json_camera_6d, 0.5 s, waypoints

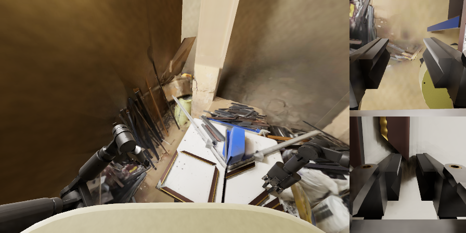R 545 420 667, -1 80 60, -46 -53 71, 16. L -197 295 698, 6 70 71, 91 26 -33, 37. Base. Camera 840, 1 -80 -60
{"right": {"position": [0.545, 0.420, 0.667], "rotation": [-0.887, 0.272, -0.373, -0.461, -0.531, 0.710], "gripper": 0.016}, "left": {"position": [-0.197, 0.295, 0.698], "rotation": [0.416, -0.668, 0.617, 0.907, 0.260, -0.330], "gripper": 0.037}, "base": [0.000, 0.000, 0.000]}

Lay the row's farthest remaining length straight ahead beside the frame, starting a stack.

{"right": {"position": [0.535, 0.425, 0.659], "rotation": [-0.877, 0.285, -0.388, -0.481, -0.529, 0.699], "gripper": 0.039}, "left": {"position": [-0.197, 0.295, 0.698], "rotation": [0.415, -0.668, 0.617, 0.908, 0.259, -0.329], "gripper": 0.039}, "base": [0.000, 0.000, 0.001]}
